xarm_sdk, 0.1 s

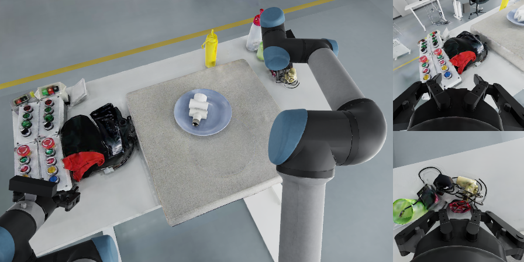R 804 -527 29, -1 -31 -95, -99 16 -4, 54. L 571 323 126, 69 -21 -70, -47 -86 -20, 85. Camera 178 64 845, 49 -19 -85, -36 -93 0
right.set_servo_cartesian([804.2, -527.2, 28.8, -177.5, -18.0, -100.1])
right.set_gripper_position(542)
left.set_servo_cartesian([570.9, 322.7, 126.4, -163.7, -43.5, -39.8])
left.set_gripper_position(848)

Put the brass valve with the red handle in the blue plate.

right.set_servo_cartesian([811.5, -523.4, 31.0, -179.8, -16.2, -104.2])
right.set_gripper_position(143)
left.set_servo_cartesian([570.9, 322.7, 126.4, -163.6, -43.6, -39.9])
left.set_gripper_position(846)
